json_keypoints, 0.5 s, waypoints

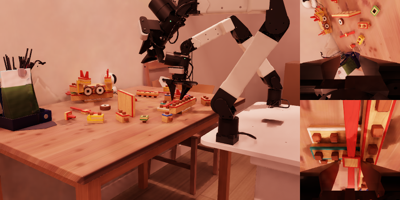R 361 -7 61, -1 35 -94, -100 -7 -1, 40. L 311 317 271, 75 -11 -65, -54 44 -71, 41. Camera -296 1139 334, 56 -80 -21, -82 -58 0
{"right": {"points": [362.4, -48.5, 173.3, 390.4, -4.7, 61.1, 330.8, -9.0, 60.4]}, "left": {"points": [220.3, 330.8, 348.4, 294.2, 330.8, 249.1, 327.4, 303.8, 292.4]}}

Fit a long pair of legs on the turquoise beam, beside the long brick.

{"right": {"points": [360.5, -47.6, 188.1, 371.9, -6.0, 75.2, 343.8, -7.9, 75.2]}, "left": {"points": [220.7, 329.5, 347.9, 294.6, 329.8, 248.7, 327.5, 303.1, 291.3]}}
